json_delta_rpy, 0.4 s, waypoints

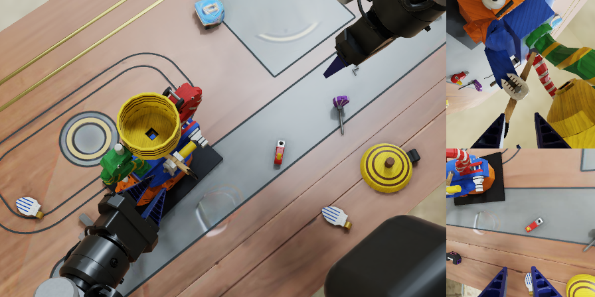R 397 -257 274, 25 43 -87, 6 -90 -43, 24. L 458 80 149, 39 -83 -40, 80 9 59, 30. Camera 142 183 1201, 26 -21 -94, -63 -78 0

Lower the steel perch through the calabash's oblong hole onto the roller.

{"right": {"grip": 0.22}, "left": {"position": {"x": -24.6, "y": 155.1, "z": 26.6}, "rotation": {"roll": 10.9, "pitch": -15.3, "yaw": 6.2}, "grip": 0.28}}
